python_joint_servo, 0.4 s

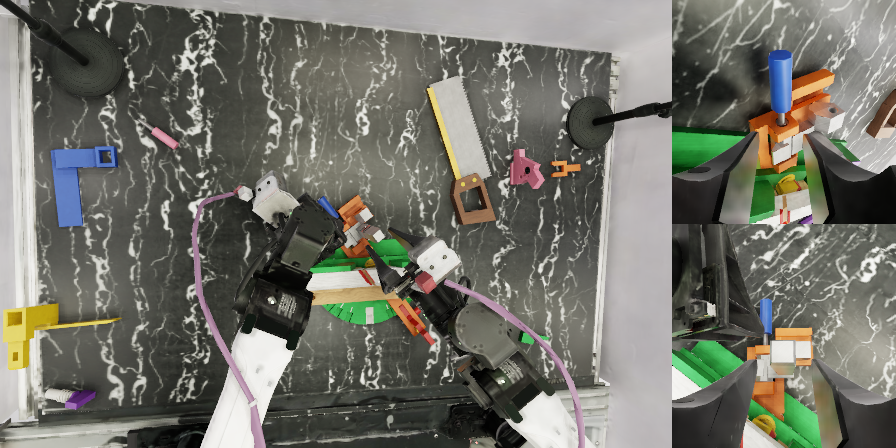R joints 37 98 63 9 -1 0, 394 -1 145, 71 55 -44, 62 -79 0, 42. L joints -23 111 76 -22 7 -65, 411 73 60, 45 -33 -83, 52 -66 54, 33. Camera 458 179 723, -6 -18 -98, 2 -98 18
right.servo_j([0.643, 1.710, 1.096, 0.162, -0.012, -0.004])
right.gripper.move(0.042)
left.servo_j([-0.397, 1.942, 1.331, -0.382, 0.123, -1.142])
left.gripper.move(0.033)

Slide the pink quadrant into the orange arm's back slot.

right.servo_j([0.641, 1.699, 1.066, 0.140, -0.014, -0.005])
right.gripper.move(0.043)
left.gripper.move(0.034)
